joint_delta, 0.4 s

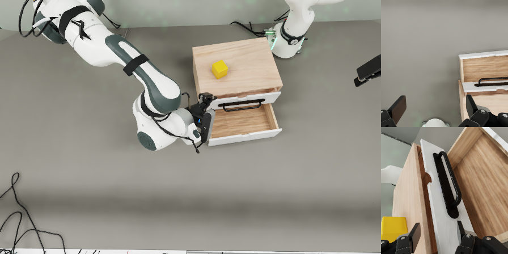R joints 30 50 13 -68 50 103 -42, 439 98 201, -59 61 -53, 58 -13 -80, 57. L joints -1 0 -4 -86 1 82 -9, 525 478 486, -8 2 -100, 5 -100 -3, 89. Camera 797 34 930, -34 -4 -94, 0 100 -4

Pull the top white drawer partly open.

R497531503505502506460501
